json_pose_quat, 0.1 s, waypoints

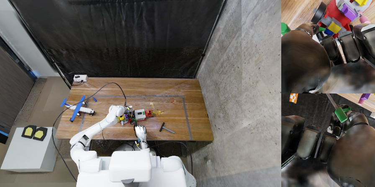R 381 -11 160, 80 25 -55, -59 16 -79, 29, tips -28 -142 239, -27 -181 240, -7 -144 142, 13 -146 138, 32 -150 128. L 449 13 128, -38 -15 -91, 92 -10 -37, 0, tips -23 168 221, -31 179 229, -12 152 144, 5 158 133, 24 162 123. Camera -106 -29 1373, 55 -2 -83, -2 -100 2
{"right": {"position": [0.381, -0.011, 0.160], "rotation": [0.424, -0.614, 0.631, -0.214], "gripper": 0.029, "thumb": [-0.028, -0.142, 0.239], "index": [-0.027, -0.181, 0.240], "middle": [-0.007, -0.144, 0.142], "ring": [0.013, -0.146, 0.138], "little": [0.032, -0.150, 0.128]}, "left": {"position": [0.449, 0.013, 0.128], "rotation": [0.075, -0.716, -0.666, 0.195], "gripper": 0.000, "thumb": [-0.023, 0.168, 0.221], "index": [-0.031, 0.179, 0.229], "middle": [-0.012, 0.152, 0.144], "ring": [0.005, 0.158, 0.133], "little": [0.024, 0.162, 0.123]}}

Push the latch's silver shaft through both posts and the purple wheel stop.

{"right": {"position": [0.392, -0.010, 0.163], "rotation": [0.428, -0.609, 0.630, -0.221], "gripper": 0.028}, "left": {"rotation": [0.074, -0.716, -0.665, 0.198], "thumb": [-0.024, 0.167, 0.222], "index": [-0.032, 0.179, 0.230]}}
